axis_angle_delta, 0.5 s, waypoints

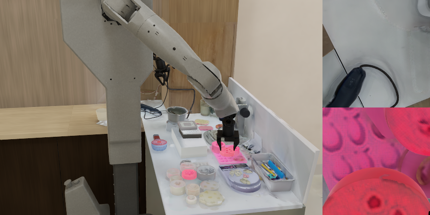R 505 -99 71, 4 9 -99, 96 -27 2, 61. L 293 515 252, 21 -10 -97, -42 -91 0, 89. Base. Camera -93 -1742 918, 15 93 -34, 99 -16 0

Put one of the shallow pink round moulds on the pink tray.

right position: 0.0 0.6 -1.9; rotation: 0.49 0.04 0.87 1.2; gripper: 5.5
left position: 0.0 0.0 0.0; gripper: 9.0
base: 0.0 0.0 0.0
